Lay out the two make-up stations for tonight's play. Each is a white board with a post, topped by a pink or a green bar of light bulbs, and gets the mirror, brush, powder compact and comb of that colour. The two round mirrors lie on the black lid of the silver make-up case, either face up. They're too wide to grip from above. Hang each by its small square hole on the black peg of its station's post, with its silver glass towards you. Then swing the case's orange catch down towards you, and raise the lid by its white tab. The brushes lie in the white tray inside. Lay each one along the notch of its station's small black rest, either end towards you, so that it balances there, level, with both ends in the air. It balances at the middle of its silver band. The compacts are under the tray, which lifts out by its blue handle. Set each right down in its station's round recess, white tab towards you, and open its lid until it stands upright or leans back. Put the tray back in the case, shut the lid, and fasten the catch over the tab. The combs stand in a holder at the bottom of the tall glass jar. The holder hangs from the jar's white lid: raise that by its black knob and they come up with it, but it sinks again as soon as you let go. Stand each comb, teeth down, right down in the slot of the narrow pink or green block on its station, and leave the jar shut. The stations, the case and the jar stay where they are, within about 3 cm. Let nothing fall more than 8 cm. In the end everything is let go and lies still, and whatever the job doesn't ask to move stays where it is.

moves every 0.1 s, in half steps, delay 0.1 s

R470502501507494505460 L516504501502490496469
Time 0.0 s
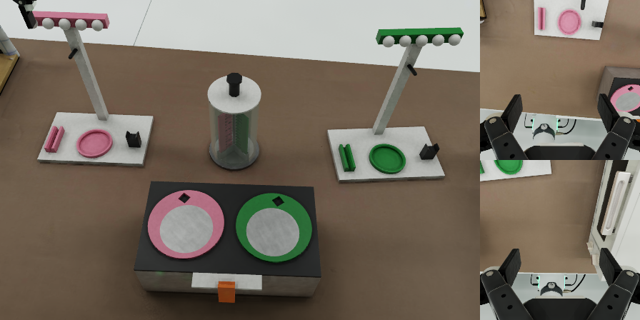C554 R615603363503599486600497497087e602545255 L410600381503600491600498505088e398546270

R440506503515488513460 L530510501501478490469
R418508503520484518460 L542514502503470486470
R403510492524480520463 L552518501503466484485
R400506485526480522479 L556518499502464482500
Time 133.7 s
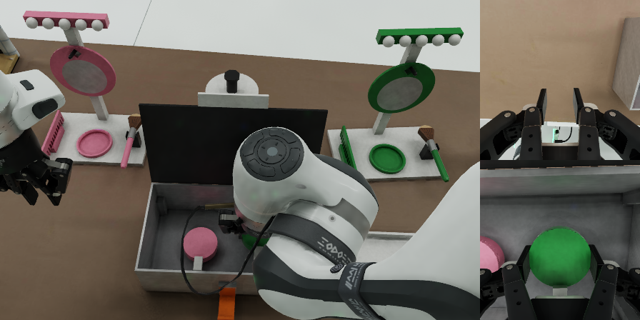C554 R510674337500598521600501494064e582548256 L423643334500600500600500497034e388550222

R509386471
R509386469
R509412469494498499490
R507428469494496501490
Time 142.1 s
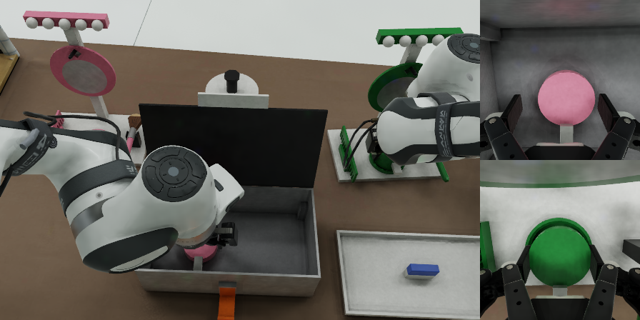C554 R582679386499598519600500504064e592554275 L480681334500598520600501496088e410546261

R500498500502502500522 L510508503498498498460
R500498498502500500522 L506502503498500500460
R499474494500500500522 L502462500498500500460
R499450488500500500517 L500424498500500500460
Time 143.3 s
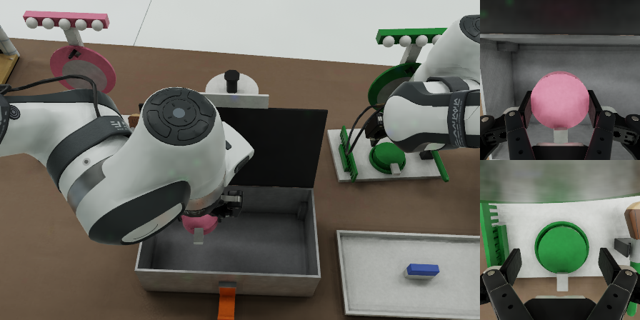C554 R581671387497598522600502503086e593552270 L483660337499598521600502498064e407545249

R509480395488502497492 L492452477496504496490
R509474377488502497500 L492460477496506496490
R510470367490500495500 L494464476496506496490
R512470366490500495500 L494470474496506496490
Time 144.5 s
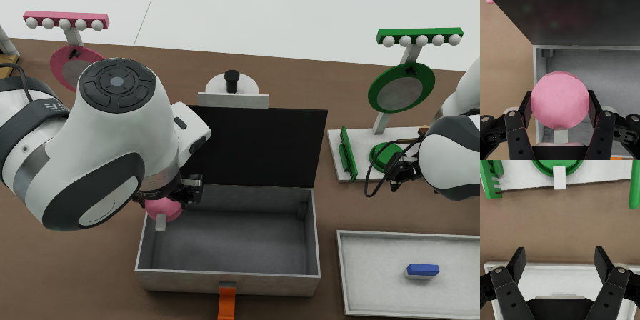C554 R582664354498600509600503498078e601543245 L466655340497598519600503499064e401545240

R509482397493498495500 L419474473499506492490
R511482393493500495500 L420476477499504492490
R512480385492500495500 L410480484497504492490
R511484401493500495500 L426480482497504492490
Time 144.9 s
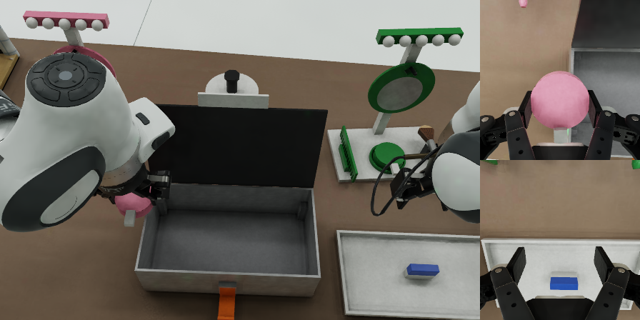C554 R582662343498600506600503496078e603543236 L454654342497598520600504498064e398546234

R513488400495498494500 L427484494499506492490
R515492396495500494500 L428488506499506492490
R516498388493500495500 L423492519499506492490
R516498404495500494500 L439492515501506492490
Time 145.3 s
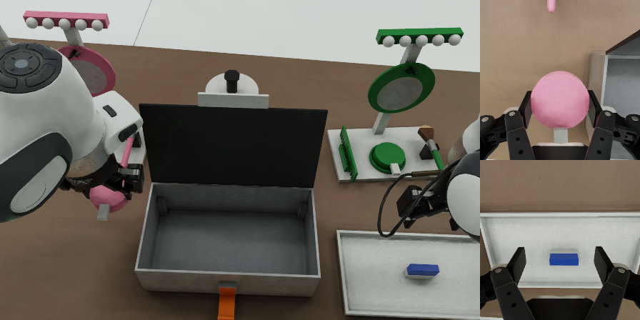C554 R582661332498600502600503495078e606543227 L443654345497598518600503499064e396546233

R516524426497498494500 L448498529501506492490
R515550446499498494500 L456506542503506494490
R514574457499498494500 L455514556501508494490
R513568469499498494500 L464514549502508496490
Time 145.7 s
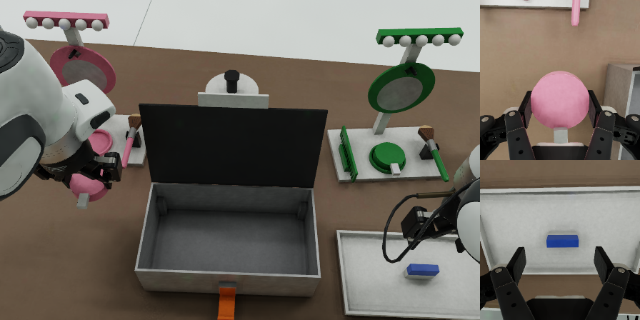C554 R583663324497600500600503494078e608544221 L434655350498598519600502499064e396546235

R512550477499496494500 L469516561500508496490
R513530485499496494500 L474516573500508496490
R511516491499496494500 L473518585500508498490
R511512491499496494500 L478512570500506498490
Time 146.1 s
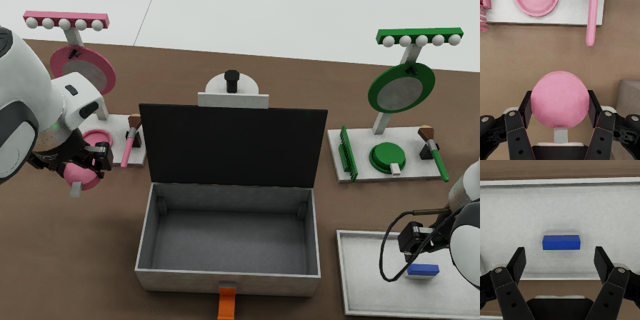C554 R583669322497600500600503494078e607544222 L428659359499598519600501499064e397545243

R511512491499496494500 L478516574500506498490
R511512491499496494500 L479516578502508498490
R509512491 L475516586502508498490
R505510492 L478510572502508498490
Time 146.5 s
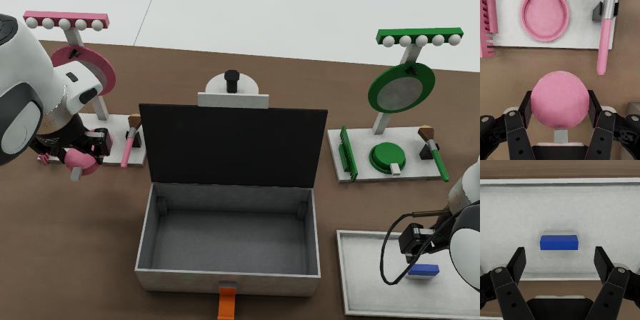C554 R584670321499600500600501495078e607544222 L425663369500598518600500499064e399544255

R504506496 L478514574502506498490
L479516578502506500490
L477518582502506500490
L480512572502508500490
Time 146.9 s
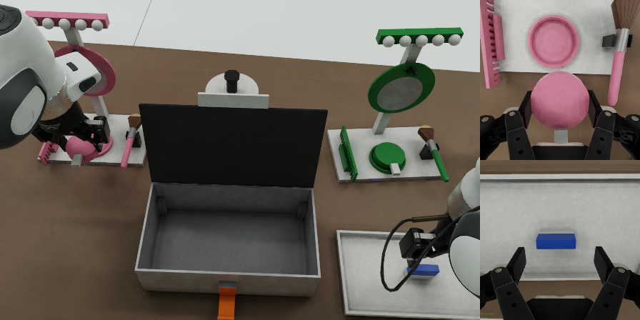C554 R584671320500600500600500496078e607544222 L421667380500598518600500499064e400546267

L487518561502508500490
L492520549502508500490
L497520538504506500490
L499516532504506500490
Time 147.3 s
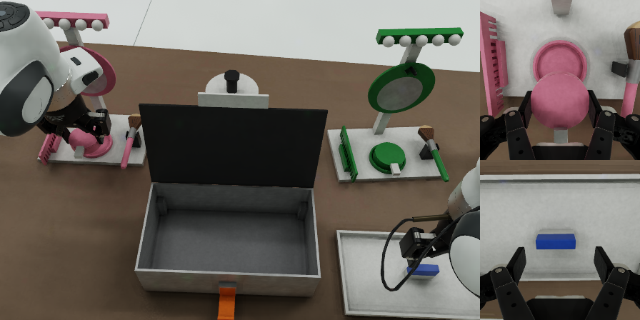C554 R584671320500600500600500496078e607544222 L419672388500598517600500499064e400548277

L498510528504506500490
L496502524504506500490
L496498522504506500490
L494496521504506500490
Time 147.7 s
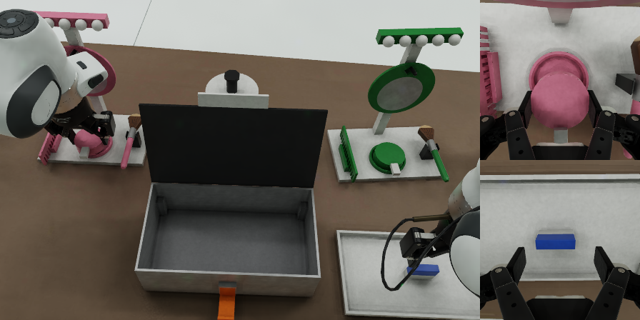C554 R584671320500600500600500496078e607544222 L419677391500598518600500499064e401550282

L496496518504506500490
L496496518504506500490
L495492516504506500490
L495488512502508500490
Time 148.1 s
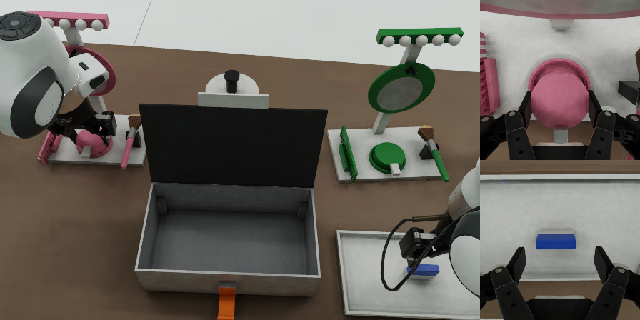C554 R584671320500600500600500496078e608544222 L419679393501598518600499499064e401552285

L495484510502508502490
L497482508504506502490
L496480504504506500490
L496480504504506500490
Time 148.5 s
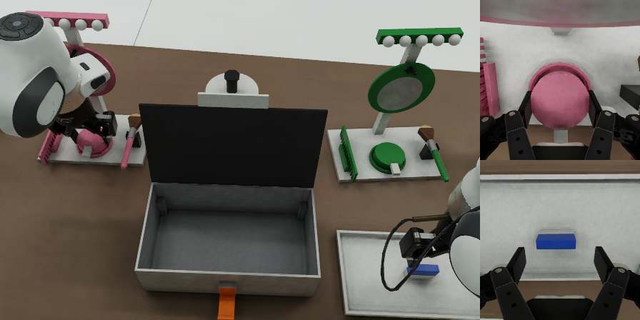C554 R584671320500600500600500496078e608544222 L419680394500598518600500498064e401552286

L498482502
L500484498
L504486496
L505488492
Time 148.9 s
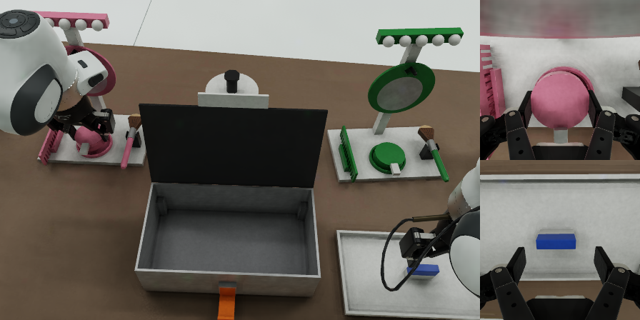C554 R584671320500600500600500496078e608544222 L418679395500598519600501496064e401552286

L505490492
L503494490
L501500488
L501504488
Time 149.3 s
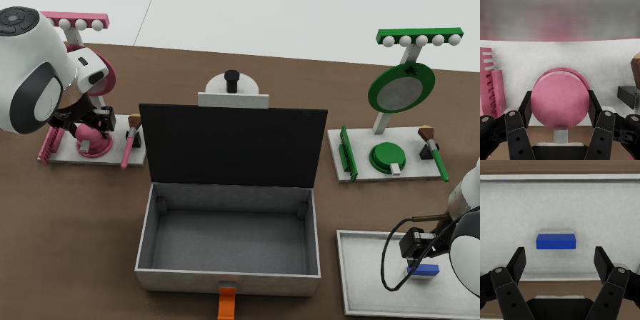C554 R584671320500600500600500496078e608544222 L419677396500598520600501495064e401552285

L499504492
L500502496
hold
hold
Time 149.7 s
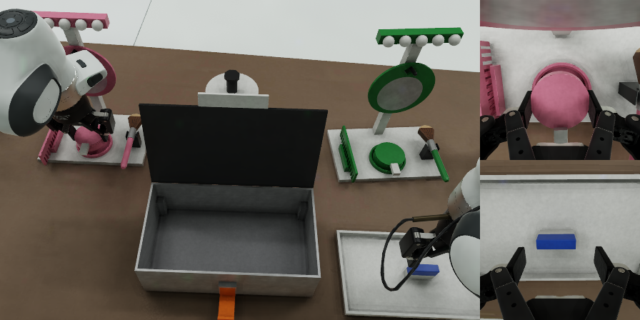C554 R584671320500600500600500496078e608544222 L419678394501598519600500496064e401551284

hold
R498510500 L502500500
R498520500 L504500500498502500490
R498540500
R500558498
R500566496 L502508500
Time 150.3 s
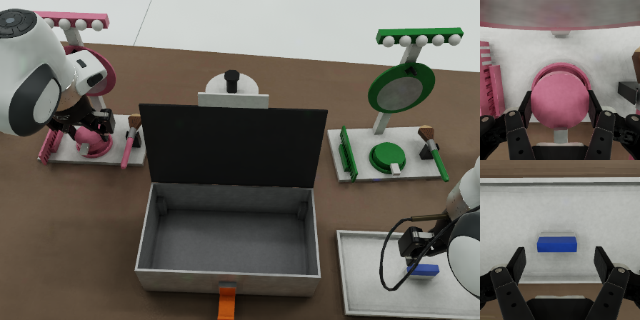C554 R584672321500600501600500496078e607543224 L419678394501598519600500495064e401551284

R501568492 L502516500
R501548492 L502522500
R501530492 L502530500
R499516494 L502526504
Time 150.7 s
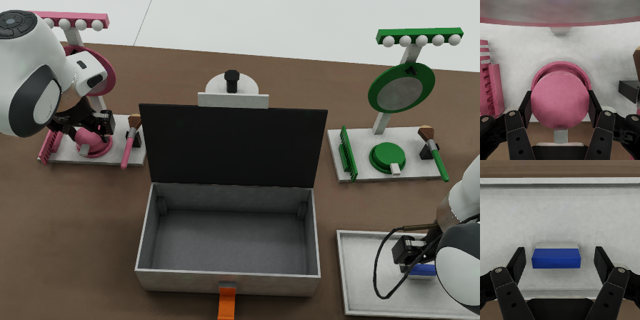C554 R584680321500600500600500496078e605543231 L419678394501598519600500495064e401551284

R499508494 L503524508
R499506494 L503520512
R499506494 L503518512
R499506494500500500460 L503518514
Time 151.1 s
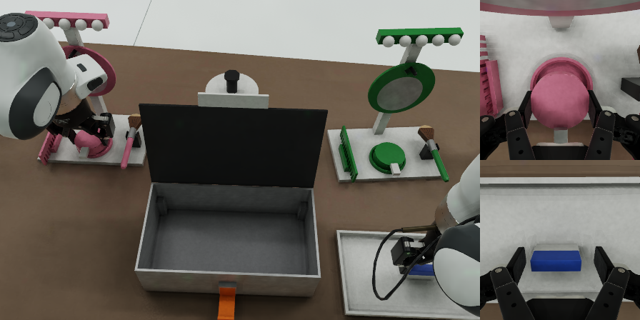C554 R584681321500600500600500496078e605543232 L419679393501598518600500495064e401551284

R500504496500500500460 L503518514
R500502498500500500460 L503516512500500500522
R500500498500500500460 L503512512500500500522
R499458484500502500460 L503486506500500500522
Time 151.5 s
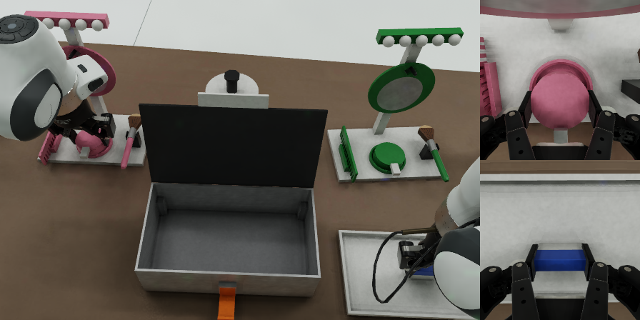C554 R584681321500600500600500496051e605543231 L419680393501598519600500495068e401552285

R499416470500502500460 L502460502500500500516
R498388460500500500460 L502448498
R496366458 L499446492
R496362460 L498448482
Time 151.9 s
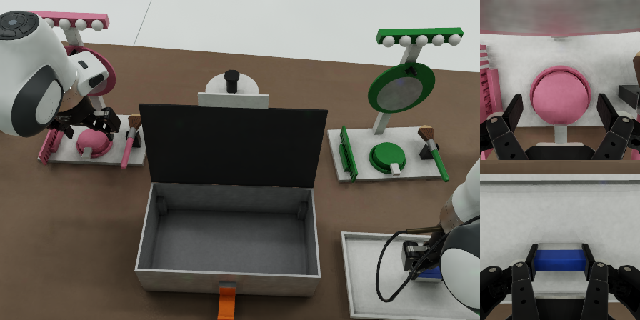C554 R584676318500600498600500496051e607543225 L419678395501598520600500495087e401552285

R494364472 L498456478
R488370483 L498464478
R487390493 L500472478
R476410522 L499476466508498503500
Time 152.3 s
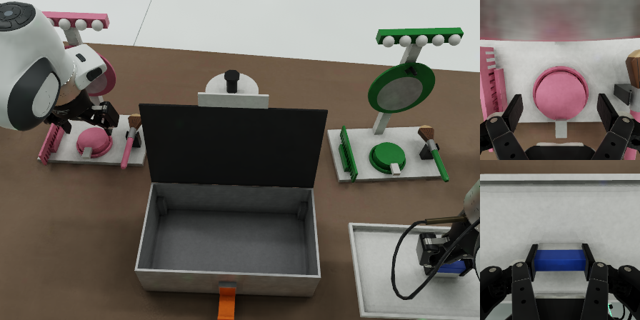C554 R583659314500600500600500496051e612547209 L419675396501598520600500495087e401551283

R468430547 L498478452519496506500
R465444555 L497480444525494508500
R465456557 L492480428535490511500
R467466553494500499490 L487476425537490513500
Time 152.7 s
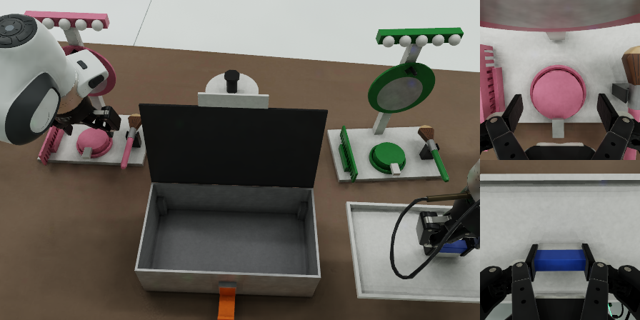C554 R580651319500600503600500497051e613547209 L420675394499596528600502496087e401550281

R473476538492500499490 L490476429531490509500
R480480524492500501490 L486474435529492508500
R483482512494502501490 L483472445527492506500
R486480503 L482474451529492506500
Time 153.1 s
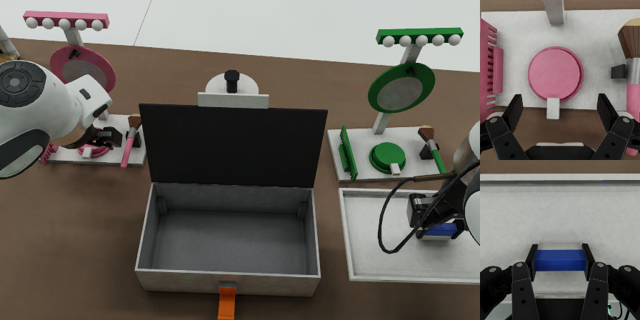C554 R578650325501600502600499497051e610545215 L421675387494590543600507499087e399548275

R486478499 L480476454527492506500
R456478500 L482476451531492505500
R428480500 L484474451535490507500
R408486502 L485472449539490509500
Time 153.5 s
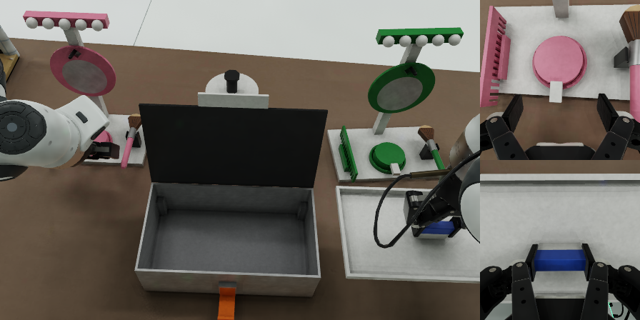C554 R576648325500600502600500497051e610545216 L420676382491584553600509502087e398547272

R400494503 L482470451541490510500
R398500505 L480466456543490510500
R400502509 L482462459543490510500
R401500511 L483468469537492509500
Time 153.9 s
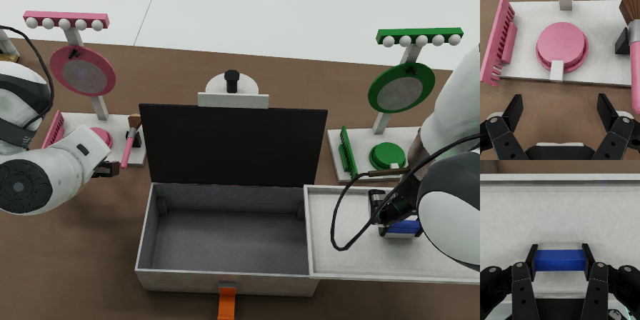C554 R561647324500600502600500497051e607544220 L420677375487575564599511507087e399546268

R401500513 L484476479531496507500
R399500513 L485486487526498504500
R399500513 L484490499522498502460
R397500513 L489496507518498502460
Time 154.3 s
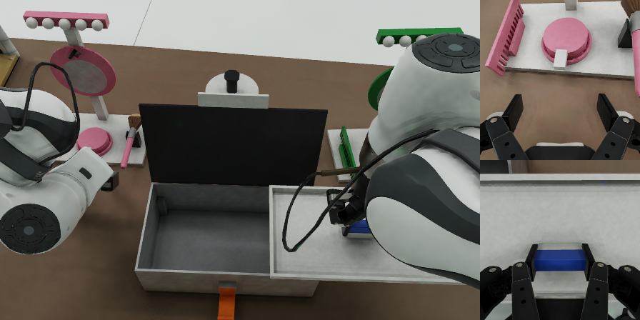C554 R547647324501600501600499497051e603543226 L419678372483568571599513511086e401546265

R397500515 L493500515514500501460
R395498515 L496504518512500501460
R395500515 L498508522510502501460
R395500515 L500508528510502499460
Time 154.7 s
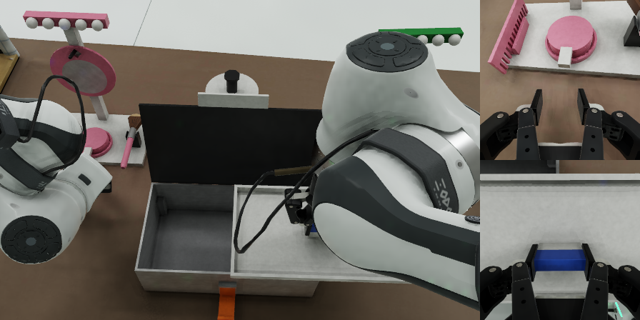C554 R532647324501600501600499497051e598543233 L418680372482566573598514512037e401546267

R395502515496502502490 L503506534512502499471
R397504517494502501490 L503502538512502499485
R409506518494500499490 L503500538510502499500
R422512521488502495490 L506496540510502499500
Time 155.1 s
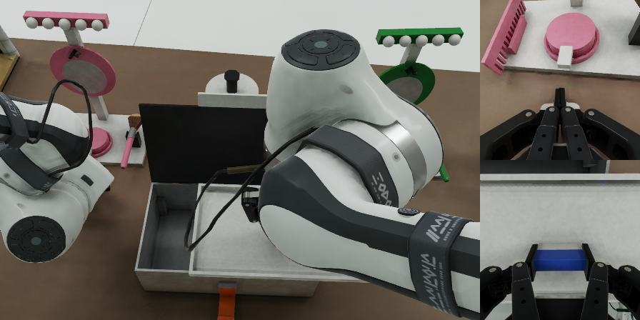C554 R517647325500600500600500497051e592543241 L418683374481566573598514512001e401547271

R434518522485502493490 L506492540510502499500
R444520525485502491490 L503492536510502499500
R462514523489500493490 L501492530510502499500
R468512523489500493490 L498492522510502499500
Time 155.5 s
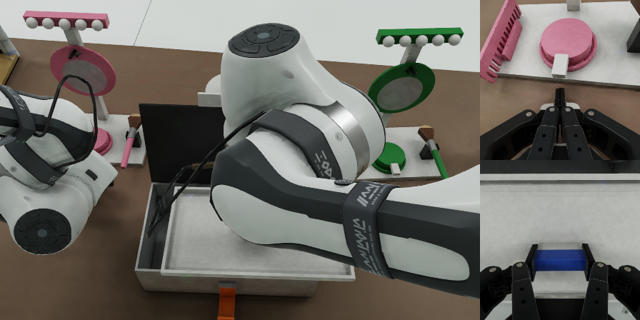C554 R507650326503600494600497496051e585546250 L419683377482566573598514512001e402548274

R476508520491500493490 L498492518510502499500
R477506516493502493490 L497492514508502499500
R479504516493502495490 L495492514508500499500
R481506514495500494490 L495492514508500499500
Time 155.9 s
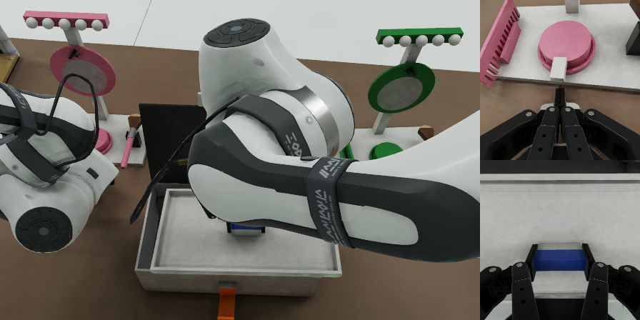C554 R503652328505599488600495496051e581548257 L419683378482566573598514512001e402548274

R483506514495500494490 L497492514508500499500
R483506514495500494490 L499494510506500497500
R485504513495500494490 L501494506
R491502513497500494490 L500496502
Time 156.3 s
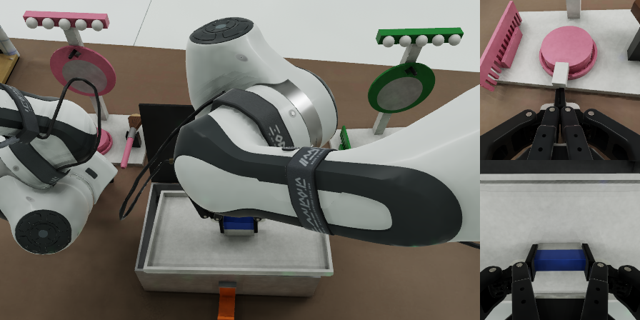C554 R500654328506599485600493497051e579550260 L418683380482563575598513512001e402548275

R495500512 L500496500
R499498512
R503496510
R505496510
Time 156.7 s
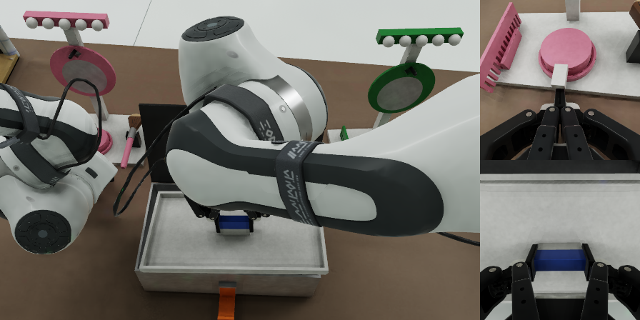C554 R499654329507598484600493497051e577551262 L418682380482563576598513512001e402548275

R505496508
R505496510
R505498508
R503500506
